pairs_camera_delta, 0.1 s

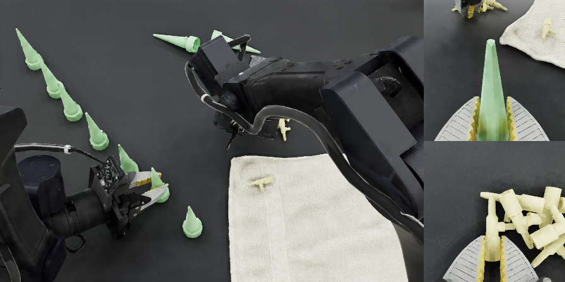R 72 -44 823, 16 3 99, 96 23 -16, 8. L -87 68 731, 82 -28 50, 51 74 -43, 17. Camera 716, -2 -48 -88

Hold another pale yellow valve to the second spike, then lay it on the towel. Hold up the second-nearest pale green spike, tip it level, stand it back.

R: position x=-2 y=+2 z=+0 rotation rx=-0.4 ry=-0.6 rz=-0.2 grip=-8 | L: position x=+1 y=-5 z=-5 rotation rx=+0.2 ry=+0.0 rz=+0.0 grip=-17
